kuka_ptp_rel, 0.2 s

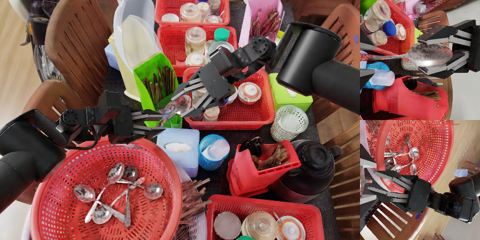R joints -60 -52 65 -96 -33 4 59, 465 -72 329, -4 83 -55, 94 22 26, 38. L joints -69 41 -92 -81 49 -9 -43, 473 -8 259, -3 -91 -42, -99 10 -13, 27. Camera 142 35 880, 46 -14 -88, -30 -95 0

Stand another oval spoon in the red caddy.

R: PTP_REL {A1 -2.41, A2 -0.43, A3 -1.02, A4 1.04, A5 -0.73, A6 -1.09, A7 5.38}
R: GRIP(27.0)
L: PTP_REL {A1 -1.78, A2 2.56, A3 -0.61, A4 0.13, A5 -2.75, A6 -2.39, A7 -5.92}
L: GRIP(28.5)
